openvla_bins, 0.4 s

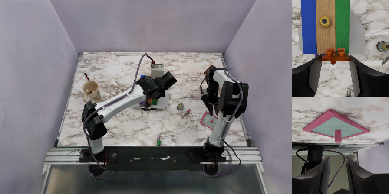R 405 96 964, 10 86 51, 98 -18 11, 31. L 43 -35 869, 1 -27 96, 100 4 0, 51. Camera 951, 1 -50 -87

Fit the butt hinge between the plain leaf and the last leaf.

128 128 128 128 128 128 95 127 132 135 128 128 128 30
